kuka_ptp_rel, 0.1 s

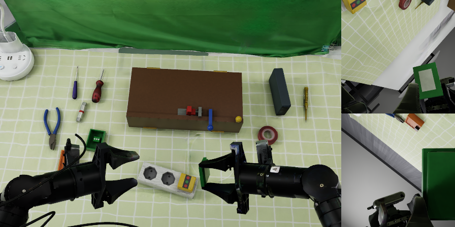R joints 16 70 -54 64 62 50, 220 -52 279, 14 87 -48, -78 -20 -59, 42. L joints -12 57 -48 -60 56 -43, 219 104 291, 39 -81 -44, 62 -12 78, 63. Camera 11 9 1027, 42 3 -91, 7 -100 0

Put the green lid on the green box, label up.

R: PTP_REL {A1 1.41, A2 -0.60, A3 0.57, A4 1.94, A5 -1.63, A6 0.70}
R: GRIP(35.9)
L: PTP_REL {A1 -0.71, A2 0.60, A3 -0.40, A4 -1.01, A5 -0.04, A6 -1.39}
L: GRIP(63.0)
